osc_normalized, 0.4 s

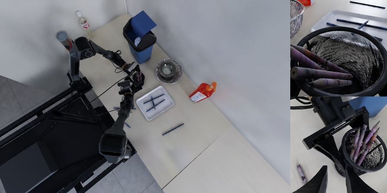R 295 32 121, 48 61 -63, 86 -46 22, 25. L 373 64 67, 23 -88 -41, -97 -26 0, 86. Camera 191 -265 911, 16 21 -97, 79 -61 0

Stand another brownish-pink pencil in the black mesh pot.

[-0.219, 0.052, -0.116, -0.397, 0.147, 0.134, 0.48, 0.000, 0.000, 0.000, 0.000, 0.000, 0.000, -0.39]
